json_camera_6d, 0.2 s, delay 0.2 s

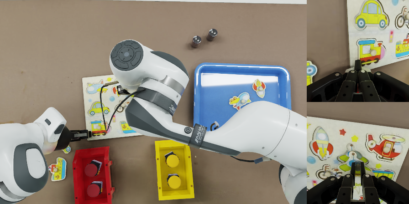R -47 -37 838, 1 16 99, 98 -22 2, 12. L -222 111 839, 44 6 89, 89 -15 -43, 1. Camera 867, 1 -14 -99
{"right": {"position": [-0.047, -0.037, 0.838], "rotation": [-0.220, -0.962, 0.164, 0.975, -0.219, 0.024], "gripper": 0.012}, "left": {"position": [-0.222, 0.111, 0.839], "rotation": [-0.107, -0.987, 0.116, 0.890, -0.147, -0.431], "gripper": 0.001}}

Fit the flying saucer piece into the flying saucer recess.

{"right": {"position": [-0.053, -0.045, 0.834], "rotation": [-0.204, -0.969, 0.137, 0.979, -0.201, 0.033], "gripper": 0.000}, "left": {"position": [-0.225, 0.117, 0.857], "rotation": [-0.100, -0.985, 0.139, 0.902, -0.149, -0.405], "gripper": 0.000}}
